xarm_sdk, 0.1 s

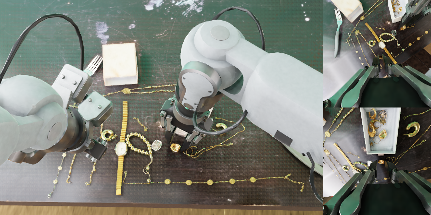R 566 -9 14, 2 15 -99, -53 -83 -14, 26. L 546 134 55, 26 -22 -94, -64 -77 0, 9. Camera 106 69 885, 53 -6 -85, -11 -99 0
right.set_servo_cartesian([566.3, -8.7, 13.6, -172.0, 3.6, -32.2])
right.set_gripper_position(220)
left.set_servo_cartesian([545.7, 134.1, 55.2, -180.0, -19.8, -39.9])
left.set_gripper_position(74)

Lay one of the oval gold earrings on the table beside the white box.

right.set_servo_cartesian([566.4, -8.4, 13.5, -172.0, 3.5, -32.1])
right.set_gripper_position(278)
left.set_servo_cartesian([545.7, 134.2, 55.2, -180.0, -19.9, -40.0])
left.set_gripper_position(19)
